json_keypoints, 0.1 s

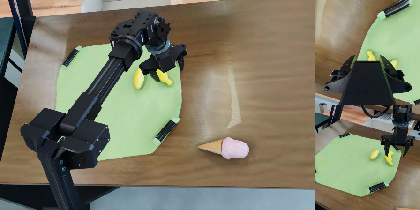R 373 -99 64, 0 0 -100, -49 87 0, 48. Camera -9 -261 730, 40 23 -89, 11 -97 -21
{"arm": {"points": [372.5, -98.1, 183.8, 389.5, -128.1, 63.9, 356.2, -69.1, 63.6]}}

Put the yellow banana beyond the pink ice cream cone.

{"arm": {"points": [381.5, -86.8, 186.0, 398.1, -115.8, 65.9, 366.3, -56.3, 66.1]}}
